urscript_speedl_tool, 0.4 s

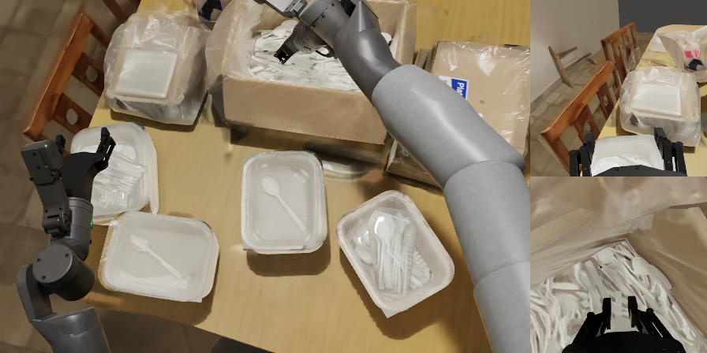R -32 841 564, -30 86 40, 64 -13 75, 20. L -381 734 330, -14 26 96, 99 0 14, 72. Camera 916, -8 94 32, 100 9 0

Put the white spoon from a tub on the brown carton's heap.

speedl(in_tool([-0.001, -0.001, 0.000, 0.00, 0.00, -0.01]), a=5) # right
rq_move(180) # right
speedl(in_tool([0.000, 0.000, 0.000, 0.00, 0.00, 0.00]), a=5) # left
rq_move(0) # left
